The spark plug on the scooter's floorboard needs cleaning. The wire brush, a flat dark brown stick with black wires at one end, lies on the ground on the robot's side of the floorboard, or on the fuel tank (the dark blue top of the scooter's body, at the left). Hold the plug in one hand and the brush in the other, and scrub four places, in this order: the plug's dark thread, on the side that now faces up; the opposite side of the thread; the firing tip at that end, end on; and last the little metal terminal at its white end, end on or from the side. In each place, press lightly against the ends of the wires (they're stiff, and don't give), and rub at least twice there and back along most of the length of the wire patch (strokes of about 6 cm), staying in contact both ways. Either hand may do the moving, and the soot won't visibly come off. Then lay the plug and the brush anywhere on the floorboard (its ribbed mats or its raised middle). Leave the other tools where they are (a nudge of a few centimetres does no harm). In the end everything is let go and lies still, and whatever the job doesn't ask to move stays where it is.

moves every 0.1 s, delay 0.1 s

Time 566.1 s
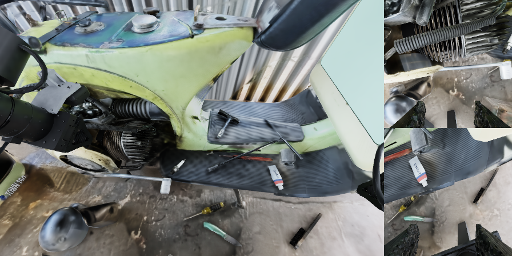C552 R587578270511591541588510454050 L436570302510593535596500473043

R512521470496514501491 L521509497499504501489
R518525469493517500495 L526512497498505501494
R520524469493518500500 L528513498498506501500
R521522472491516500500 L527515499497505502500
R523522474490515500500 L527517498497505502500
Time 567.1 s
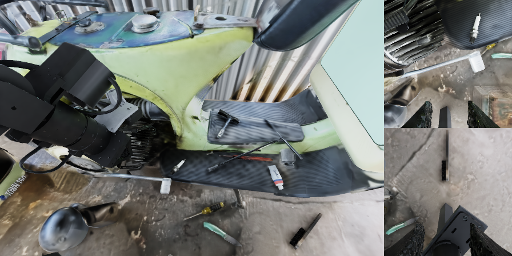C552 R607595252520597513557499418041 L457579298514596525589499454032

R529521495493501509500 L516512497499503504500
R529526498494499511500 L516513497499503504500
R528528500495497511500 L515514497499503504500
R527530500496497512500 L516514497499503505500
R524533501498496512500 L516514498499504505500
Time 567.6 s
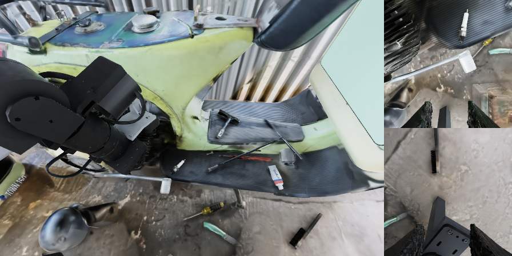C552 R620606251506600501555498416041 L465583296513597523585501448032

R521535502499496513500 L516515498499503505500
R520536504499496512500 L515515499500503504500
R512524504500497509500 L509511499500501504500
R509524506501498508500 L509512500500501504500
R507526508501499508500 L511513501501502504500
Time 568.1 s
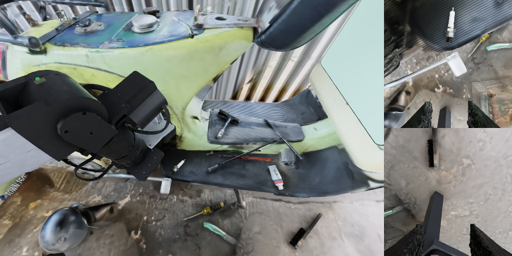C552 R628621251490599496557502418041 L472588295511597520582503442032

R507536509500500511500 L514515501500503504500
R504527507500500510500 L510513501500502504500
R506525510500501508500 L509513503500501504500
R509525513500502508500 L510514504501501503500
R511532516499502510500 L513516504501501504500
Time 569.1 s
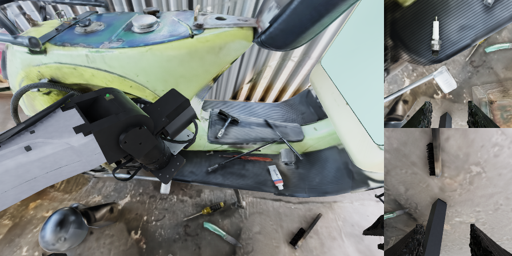C552 R636645256472596492556509418041 L481596296509598519577505437032

R507523502500502509500 L507516505500500503500
R508525500500502510500 L507516507
R511534499500501512500 L509520508501501503500
R504525498500501511500 L506517506500500503500
R499524501498500512500 L505517507501500503500
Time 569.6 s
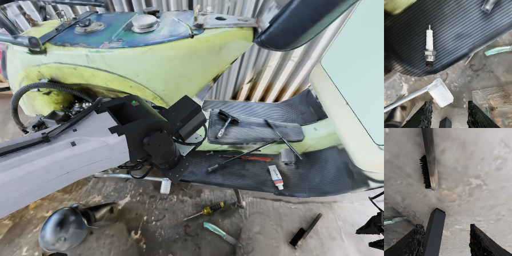C552 R643661257464593491554513417041 L486602298508598518576506436032

R497526504497499513500 L505517508501501503500
R496534507495498516500 L505521510501501503500
R484533512492497517500 L504525511500501504500
R475526519488495517500 L502525512500501504500
R472518523486495516500 L501523513500501504500
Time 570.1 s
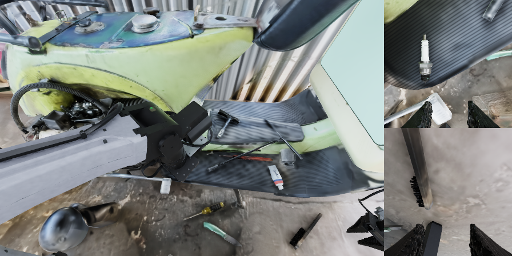C552 R648677261458590488554514417041 L489609301508598518576506435032

R474507514488497514500 L499517510501501503500
R475505505489500512500 L496514510501501503500
R475503498489501512500 L494513509
R478506498490502510500 L493514509500500503500
R477507498490501510500 L493514508500500504500
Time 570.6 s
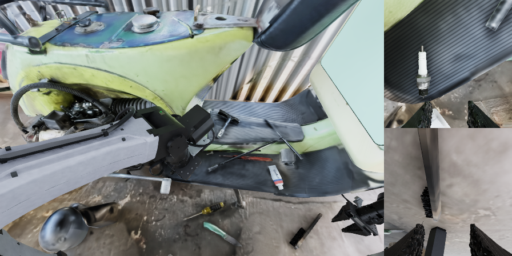C552 R646685270455587481558512419041 L491613304508598519576506435032

R477504498491500510500 L493513507500500504500
R480502498492500509500 L494511505500501504500
R481500497492500509500 L493510505500501504500
R481499496492500509500 L492511505500501504500
R481500496492500509500 L492511505499500504500
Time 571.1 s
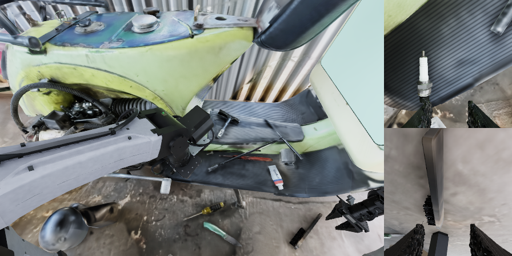C552 R644690272455587479558511420041 L491615306508598519576506435032

R479500495492500509500 L492511505499500504500
R480497494492501509500 L492510503499500504500
R480494493492501509500 L493508503500501503500
R483493493493501509500 L493506502500501503500
R482493492493501509500 L493506502500501503500
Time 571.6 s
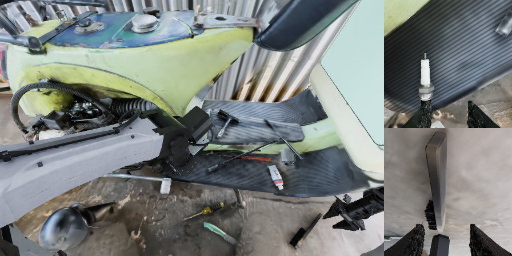C552 R644692273455586478559510420041 L491617307507598519576507435032

R482492492493500509500 L493505501500500503500
R480492491493500510500 L493505501499500503500
R481492491493500509500 L493505501499500503500
R484492492494500508500 L495504501
R488492493495500506500 L496503499
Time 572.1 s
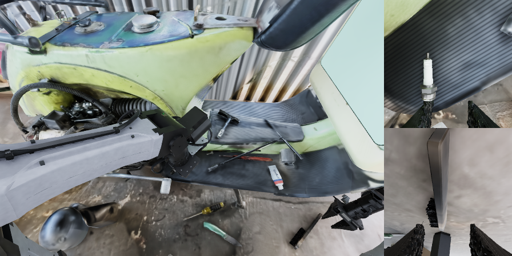C552 R642692273452584476558509419041 L490618307507598519576507435032

R492493494497500504500 L498502498
R495495496498500503500 L498501498
R497497497 L499501498
R499498498 L499500498
hold
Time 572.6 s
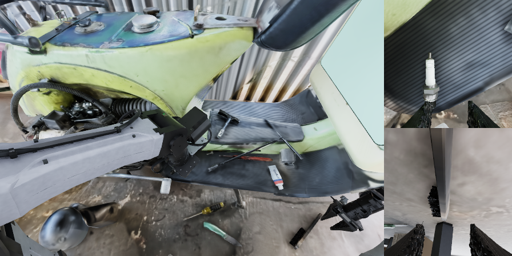C552 R639690271448581473557510419041 L489618308506598519575508435032

hold
hold
R501506501500500499495 L498504504501500501493
R500511502501500498495 L495507508503500502493
R498521503 L493516514504500503500
R496529504 L492522517505500503500
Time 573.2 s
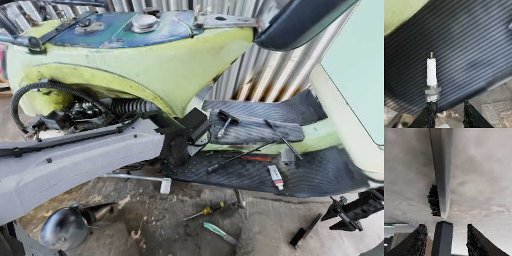C552 R638690271447580472557510419037 L488620308504598519575510435026

R499526506502500497500 L496517517505500501500
R501526507502500496500 L501515516504501499500
R505524509503500495500 L504511515504501498500
R507525510503500495500 L504513514504500497500
R505520508503500496500 L503510511503500498500
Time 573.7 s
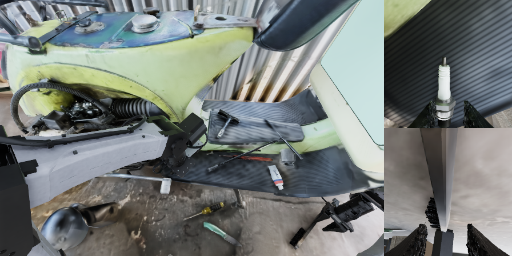C552 R636698271447580471558509419037 L486627311500598520574513435026

R504517507503500497500 L504509510503500498500
R504515507503500497500 L505507510503500497500
R505516508503500497500 L505507510503500497500
R504516508503500497500 L504507509503500498500
R503515507503500497500 L503507508
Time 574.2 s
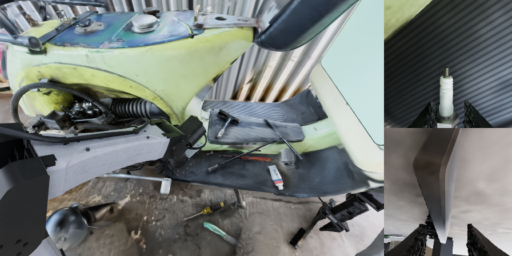C552 R636703271447580471558509419037 L485631313500598520574514435026

R503515507503501497500 L503508507
R504514507503501497500 L503506506
R504512507503501497500 L503504507
R504509507503501497500 L503502506
R504507507503501497500 L503501506
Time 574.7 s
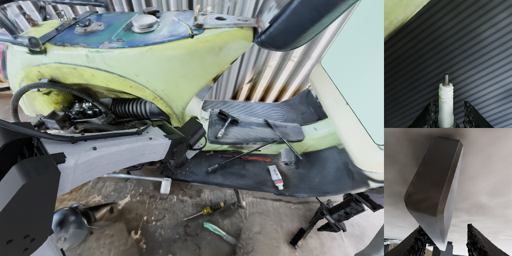C552 R635705271447580471558509419037 L486633313500598520574514434026

R504507507503501497500 L503501506
R504507507503500497500 L503501506
R503506506503500497500 L502501505
R502504505 L501501503
R501502503
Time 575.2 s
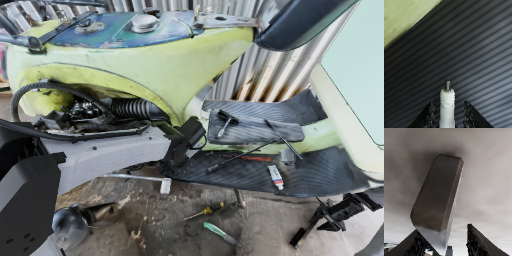C552 R637707272450582472559508419037 L486633314501598522574514435025

hold
R498500500
R498499500
R497499500
R497499500
R497499499
R498499499
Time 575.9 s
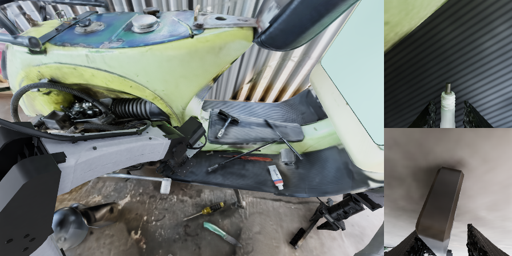C552 R637707273451582472559508420037 L486633315502597523575514435025

R498499499
hold
hold
hold
hold
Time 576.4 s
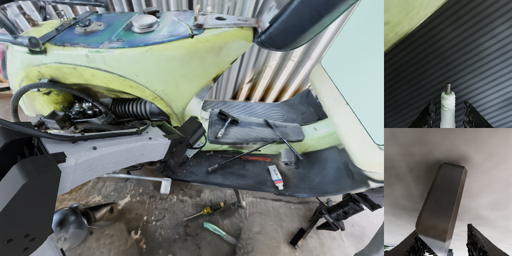C552 R636707273450582472559509419037 L486633315502597523575514435025

hold
L499502499
L499502499
R501499500500500500464 L499502499499499500475
R501499500500500500464 L499502499499500500475
R501499500500500500485 L499501499498500501490
R501499500500500500490 L499501499498500501490
R500499500500500500490 L499501499498500501490
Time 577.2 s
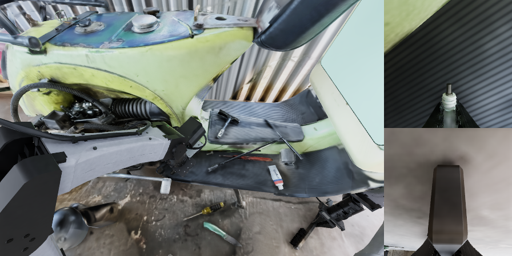C552 R636707273450582473558509419011 L486633315502597523575514435011

R500499500500500500490
R502492499 L500497498
R503484498499501501490 L500494497499500500490
R505469497500502500490 L502488495
R509455497501503499490 L503482494
R513443498503504497490 L505477493
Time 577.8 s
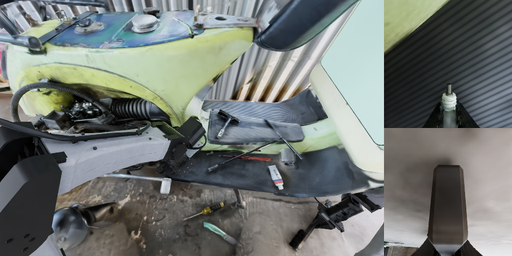C552 R634705271448580471558509419011 L486633315502597523575514435011

R518455502503504496490 L506476494
R514456500504506496490 L507471494
R506457497504507497490 L511466495501500497490
R499452493504508497490 L514462495502500497490
R507461498504507495490 L514463496503500496490
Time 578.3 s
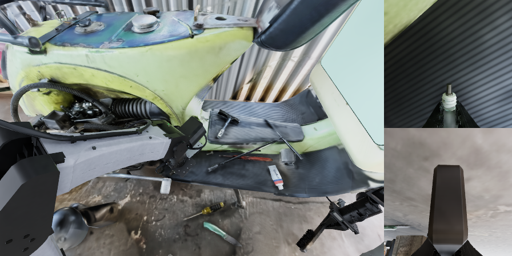C552 R634689269447581475554510417011 L486632313500598521574514434011

R512466502505507493490 L514462496503499496490
R511473502505507494490 L513462497503499496490
R506474499504507495490 L513460498504499496490
R507476499504507495490 L512461499504499495490
R509478501504506494490 L511463498504499495490
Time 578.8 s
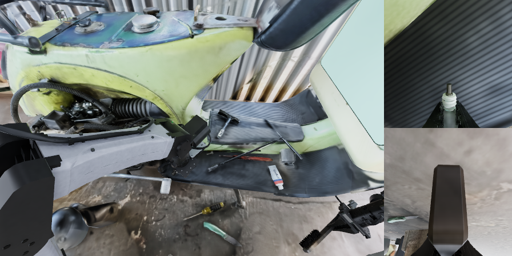C552 R633679267448583481549511414011 L488630312500598520574514434011

R510481503504505494490 L510464498503499496490
R510483502504504495490 L511464499503499496490
R510484502504504495490 L511464499504499495490
R509484501503504495490 L510466498504499496490
R509483501503505495490 L509467497503499496490
